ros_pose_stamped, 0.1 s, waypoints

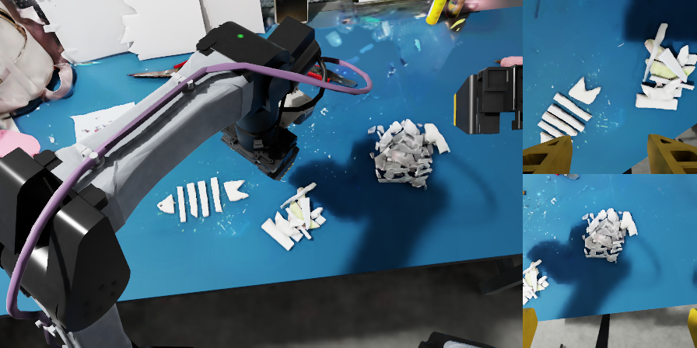R 277 -272 316, 47 2 -88, 1 -100 -2, 93. L 305 20 152, 9 -2 -100, -62 -78 -4, 44. Camera 0 -5 719, 44 4 -90, 2 -100 -3
right_pose: {position: {x: 0.2766, y: -0.2725, z: 0.3162}, orientation: {x: -0.971, y: -0.002, z: -0.240, w: 0.010}}
right_gripper: {position: 0.0930}
left_pose: {position: {x: 0.3051, y: 0.0200, z: 0.1521}, orientation: {x: -0.943, y: 0.328, z: -0.046, w: 0.007}}
left_gripper: {position: 0.0444}

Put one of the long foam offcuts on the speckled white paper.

left_pose: {position: {x: 0.3120, y: -0.0276, z: 0.1215}, orientation: {x: -0.917, y: 0.399, z: -0.015, w: 0.005}}
left_gripper: {position: 0.0333}
